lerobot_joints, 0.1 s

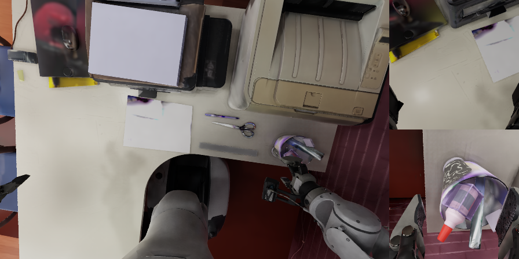R joints 95 -31 -124 -136 -56 -23 19, 246 -346 162, 19 14 -97, 98 8 20, 79. L joints 120 -64 -163 -128 -4 -42 -80, 259 446 359, 76 -33 -55, -40 -92 -1, 121. Camera 438 -35 747, -14 3 -99, 8 -100 -5
{"right_j1.pos": 95.3, "right_j2.pos": -31.2, "right_j3.pos": -124.4, "right_j4.pos": -135.6, "right_j5.pos": -56.0, "right_j6.pos": -23.2, "right_j7.pos": 18.6, "right_grip.pos": 66, "left_j1.pos": 120.4, "left_j2.pos": -63.9, "left_j3.pos": -163.3, "left_j4.pos": -128.2, "left_j5.pos": -3.5, "left_j6.pos": -41.7, "left_j7.pos": -80.0, "left_grip.pos": 100}

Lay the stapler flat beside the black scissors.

{"right_j1.pos": 103.8, "right_j2.pos": -41.6, "right_j3.pos": -136.8, "right_j4.pos": -132.0, "right_j5.pos": -62.3, "right_j6.pos": -18.8, "right_j7.pos": 2.7, "right_grip.pos": 66, "left_j1.pos": 120.4, "left_j2.pos": -63.9, "left_j3.pos": -163.3, "left_j4.pos": -128.2, "left_j5.pos": -3.5, "left_j6.pos": -41.7, "left_j7.pos": -80.0, "left_grip.pos": 100}
